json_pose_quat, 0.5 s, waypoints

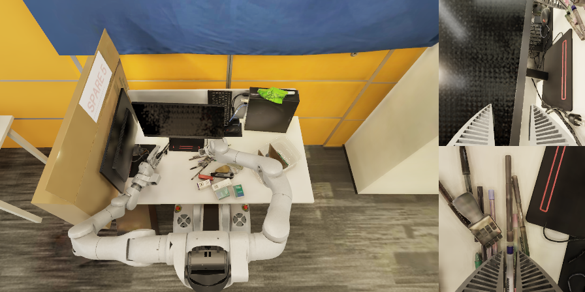R 633 -19 29, 36 9 -93, 90 22 37, 16. L 592 287 148, 92 -39 -7, -14 -13 -98, 53. Camera -130 -25 1473, 49 -2 -87, -3 -100 1
{"right": {"position": [0.633, -0.019, 0.029], "rotation": [0.118, 0.606, 0.772, 0.149], "gripper": 0.016}, "left": {"position": [0.592, 0.287, 0.148], "rotation": [0.323, -0.456, 0.574, -0.599], "gripper": 0.053}}

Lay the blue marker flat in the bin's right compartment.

{"right": {"position": [0.638, -0.018, 0.015], "rotation": [0.120, 0.604, 0.773, 0.149], "gripper": 0.015}}
